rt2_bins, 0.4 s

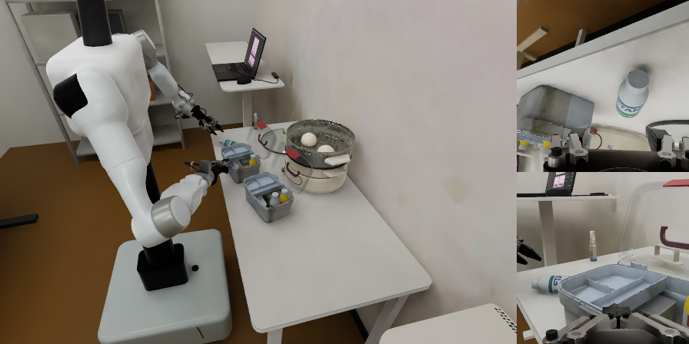R 351 153 98, 50 84 -20, 86 -51 0, 0. L 331 449 82, 63 -63 -45, 64 75 -17, 64. Camera 268 -931 822, 16 79 -59, 98 -20 0

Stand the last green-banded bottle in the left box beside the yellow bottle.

0 128 128 128 128 128 128 255 122 143 121 124 124 124 71
